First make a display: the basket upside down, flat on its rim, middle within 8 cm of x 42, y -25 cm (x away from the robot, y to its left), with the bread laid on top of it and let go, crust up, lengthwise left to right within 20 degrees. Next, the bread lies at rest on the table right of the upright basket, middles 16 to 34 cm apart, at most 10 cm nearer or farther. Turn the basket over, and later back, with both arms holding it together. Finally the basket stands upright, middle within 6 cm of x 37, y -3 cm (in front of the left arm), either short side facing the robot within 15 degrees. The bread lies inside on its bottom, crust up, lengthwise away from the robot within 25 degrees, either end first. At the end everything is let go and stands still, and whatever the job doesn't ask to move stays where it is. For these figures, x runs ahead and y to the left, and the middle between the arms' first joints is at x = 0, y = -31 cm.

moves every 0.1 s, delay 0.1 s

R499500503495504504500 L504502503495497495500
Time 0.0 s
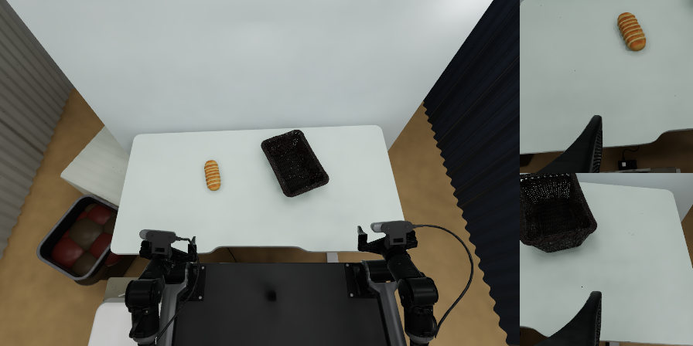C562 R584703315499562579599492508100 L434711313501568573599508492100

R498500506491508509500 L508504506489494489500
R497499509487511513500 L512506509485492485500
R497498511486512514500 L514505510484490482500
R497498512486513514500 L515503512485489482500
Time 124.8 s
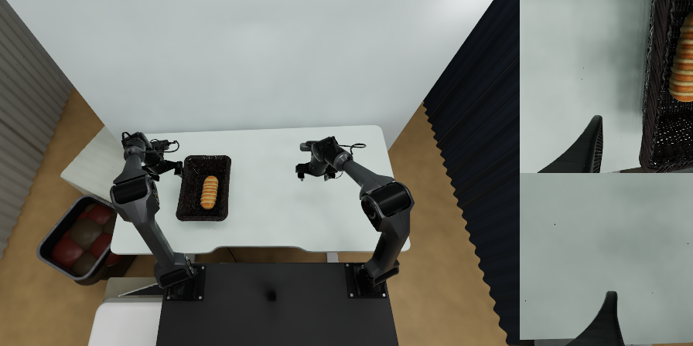C562 R547736373499600506600501500078 L412744378519598497598481497099

L501501498
hold
hold
hold
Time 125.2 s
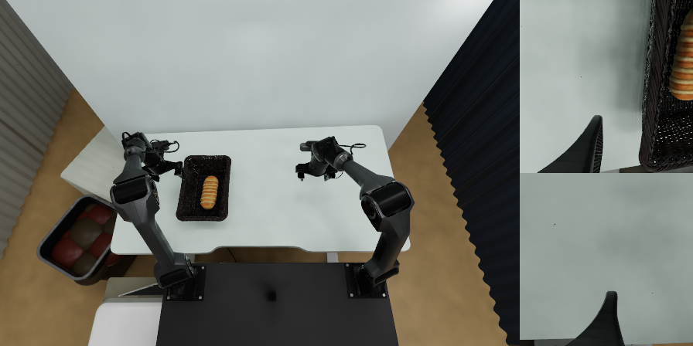C562 R547736373499600506600501500078 L412744377519598496598481497099

hold
hold
hold
hold
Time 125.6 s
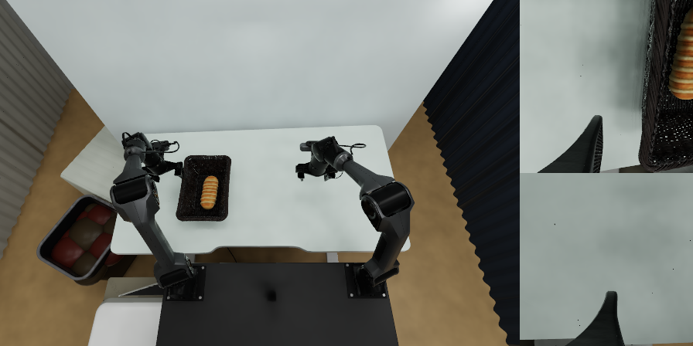C562 R547736373499600506600501500078 L412745377519598496598481497099

hold
hold
hold
hold
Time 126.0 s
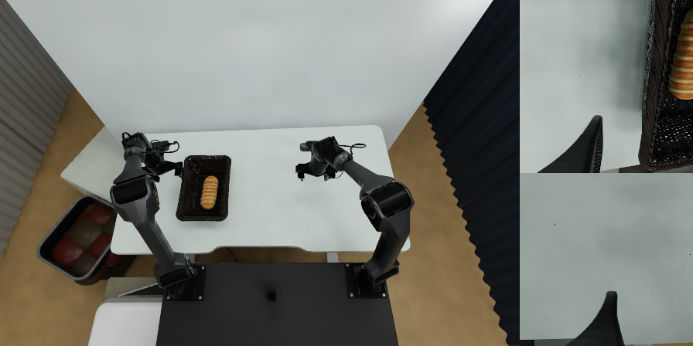C562 R547736373499600506600501500078 L412745377519598496598481497099

done
